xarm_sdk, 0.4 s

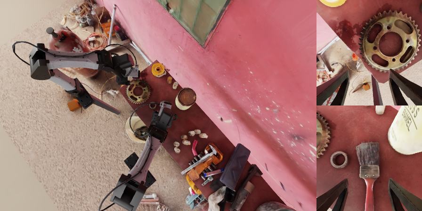R 318 -146 77, 41 33 -85, 61 -79 -1, 67. L 295 150 87, 19 -17 -97, -62 -78 1, 67. Camera 225 -215 946, 12 14 -98, 77 -64 0
right.set_servo_cartesian([317.6, -146.1, 77.4, -179.2, -31.5, 37.1])
right.set_gripper_position(580)
left.set_servo_cartesian([295.4, 149.8, 86.9, 179.3, -14.7, -38.2])
left.set_gripper_position(582)

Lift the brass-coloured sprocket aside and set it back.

right.set_servo_cartesian([323.9, -145.8, 131.3, -180.5, -35.3, 37.8])
right.set_gripper_position(588)
left.set_servo_cartesian([287.8, 167.7, 118.2, 180.2, -16.3, -39.2])
left.set_gripper_position(581)
